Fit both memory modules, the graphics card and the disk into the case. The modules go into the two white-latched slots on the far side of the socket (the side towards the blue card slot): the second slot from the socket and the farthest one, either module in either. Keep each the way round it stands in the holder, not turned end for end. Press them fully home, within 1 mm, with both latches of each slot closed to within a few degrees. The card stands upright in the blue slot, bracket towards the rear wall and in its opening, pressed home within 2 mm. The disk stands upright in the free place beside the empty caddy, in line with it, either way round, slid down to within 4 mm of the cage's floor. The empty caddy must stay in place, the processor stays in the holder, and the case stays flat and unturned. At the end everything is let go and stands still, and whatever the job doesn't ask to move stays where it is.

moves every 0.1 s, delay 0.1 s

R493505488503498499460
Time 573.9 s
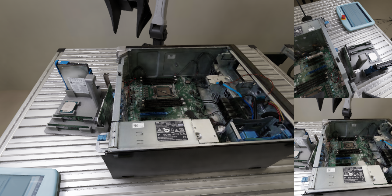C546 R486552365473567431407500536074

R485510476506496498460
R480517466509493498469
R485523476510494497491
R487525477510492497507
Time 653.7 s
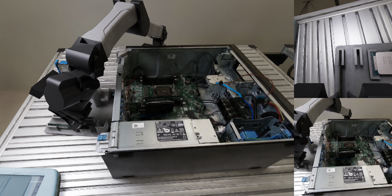C546 R443610318439579492507516599016

R499487499
R500487498
R501487496
R501489496
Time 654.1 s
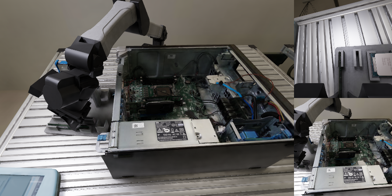C546 R443609319439579492508516598016

R502493497
R501496497
R501497497
R501498498
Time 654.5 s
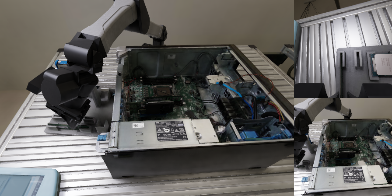C546 R443607318439579491507517598016

R501499498
hold
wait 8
R500502500500500500495
R499501500500500500495
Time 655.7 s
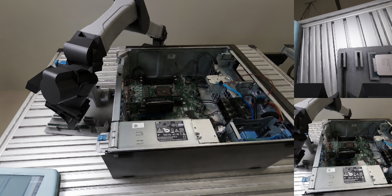C546 R443606318439579490507518598014

R500502500500500500494
R500501500500500500495
R500502500500500500495
R500502501
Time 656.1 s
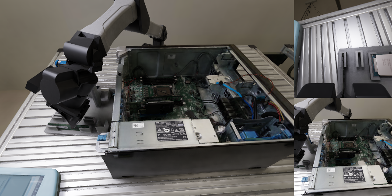C546 R443606318439579490507518598002

R500502501
R500502501
R500502501501500500505
R500502501
R500502501
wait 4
R500498501
R500495500
R500492500
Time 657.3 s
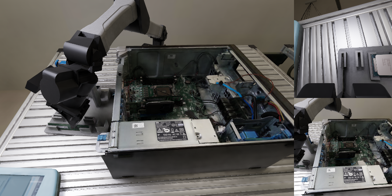C546 R443606318439579490507518598002

R499492500
R499493500
R499492500
R498493499
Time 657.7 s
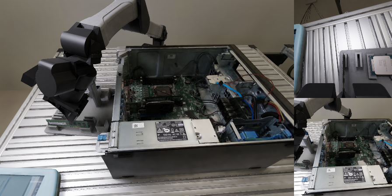C546 R443599318439578489507519598002

R498498499
R499509499
R500518500503500499500
R500522501504500499500
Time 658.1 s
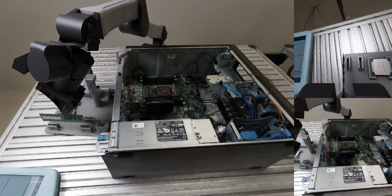C546 R443593317438577487507522597002

R500522502504500499500
R500522502504500499500
R500522503504500499500
R501519504504500499500
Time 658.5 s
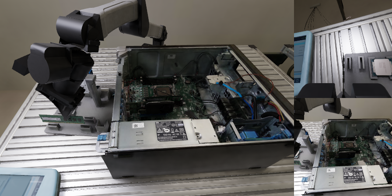C546 R442595317438577488507521597002

R501513504503500499500
R499503501
hold
hold
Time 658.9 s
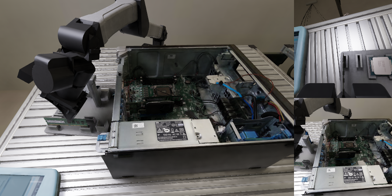C546 R443598318439579490507518598002

hold
hold
hold
hold
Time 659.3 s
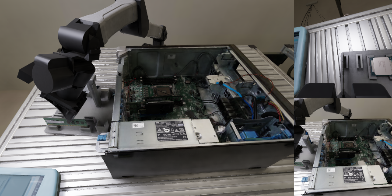C546 R443599318439578490507519598002

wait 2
R508476505499498501490
R516454511499497502498
R524429517496496503498
R519429509493496504498
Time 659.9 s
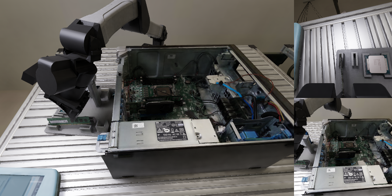C546 R445598321440580492506514599002

R522423510492496505498
R528428515493495505498
R536431521495494504498
R546431522494493504498
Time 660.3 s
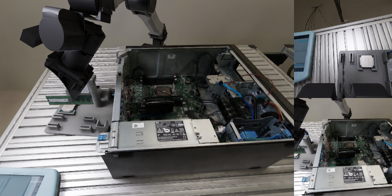C546 R451579326438577486502519598002

R552431522494493505498
R551445520495494504498
R548459516496496503498
R543472515497497502498
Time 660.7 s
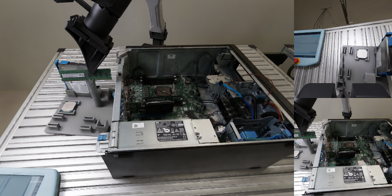C546 R469560332436573477491523597002

R531481512497499501498
R532483511497500501498
R536483512497500501498
R544482513496500501498
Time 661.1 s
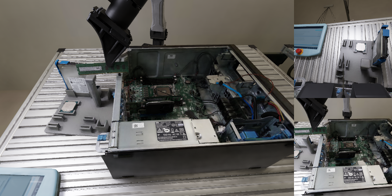C546 R478559335436573477488520597002

R536482510495500501498
R535484510495501501498
R535488511496502501498
R541491512497501501498
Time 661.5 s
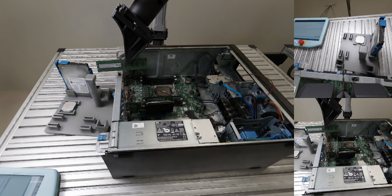C546 R491558337436573476484518597002

R534490508496501500498
R531495508496502499498
R530500508498503499498
R536506509500503499498
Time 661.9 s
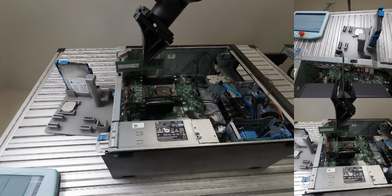C546 R502560340436573477482515597002

R530505505498503499498
R525516500500504498498
R520529499504506498498
R521540500507506498498
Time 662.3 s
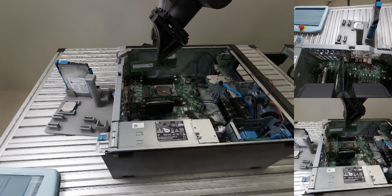C546 R511562342436574478483514598002

R519534498505505498498
R517534499505505497498
R514535500505506496498
R514539501507506496498
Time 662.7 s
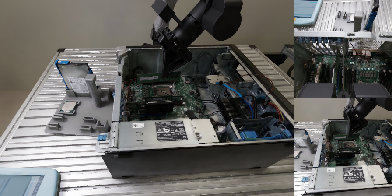C546 R515573341435575485487508599002

R515539501508505496498
R515533501506504496498
R514526501504504496498
R512520501503503496498
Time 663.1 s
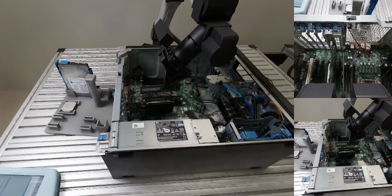C546 R517584340436577494491501600002

R511518502502503496498
R510517502503503497498
R510516502502502497498
R510515501501502497498
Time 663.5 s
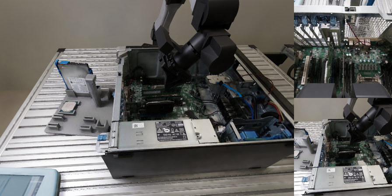C546 R518588341437577497493498600002

R511514501
R511514500
R510512500
R509510501
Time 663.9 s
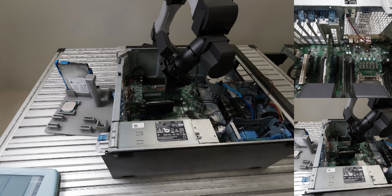C546 R519590341437578497493498600002

R508508501
R508507501
R508507500
R508507500
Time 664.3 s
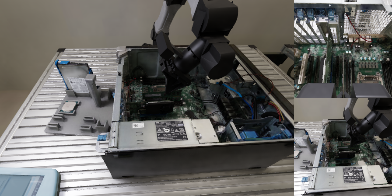C546 R519591341437578498494498600002

R507506500
R505504500
R502501500
hold
